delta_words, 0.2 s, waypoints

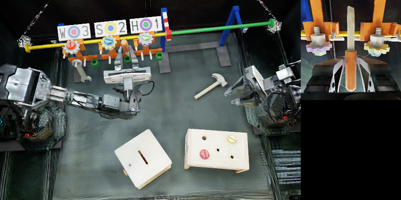R 245 743 304, -77 63 -13, 62 68 -40, 37. L -95 709 469, -10 -3 99, -99 1 -10, 20. Camera 1003, -2 93 37, 100 2 0

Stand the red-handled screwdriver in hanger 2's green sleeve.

R right 0 tipaway 0 open 1 L left 6 down 10 away 9 tipaway 1 ccw 1 tipleft 1 close 20
